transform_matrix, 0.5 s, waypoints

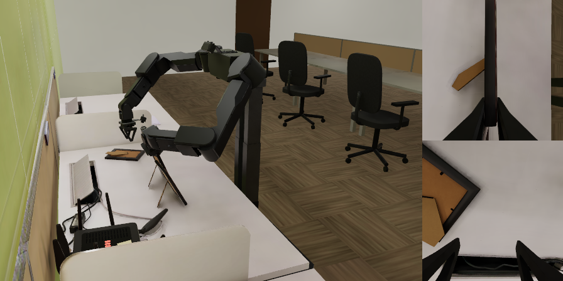R 541 -329 150, -4 11 -99, -12 99 11, 67. L 472 13 177, -26 -55 -79, -93 -8 37, 14. Base. Camera 838 1626 839, -34 -87 -34, -93 37 0
right matrix: -0.991 -0.123 -0.043 0.541 -0.127 0.986 0.107 -0.329 0.029 0.112 -0.993 0.150; gripper: 0.067
left matrix: 0.267 -0.927 -0.264 0.472 -0.828 -0.081 -0.555 0.013 0.493 0.366 -0.789 0.177; gripper: 0.014
base: 0.000 0.000 0.000

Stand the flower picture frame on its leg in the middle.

right matrix: -0.992 -0.121 -0.041 0.542 -0.124 0.987 0.106 -0.330 0.028 0.110 -0.994 0.150; gripper: 0.076
left matrix: 0.266 -0.928 -0.261 0.472 -0.827 -0.081 -0.557 0.012 0.496 0.364 -0.789 0.177; gripper: 0.044
base: 0.000 0.000 0.001
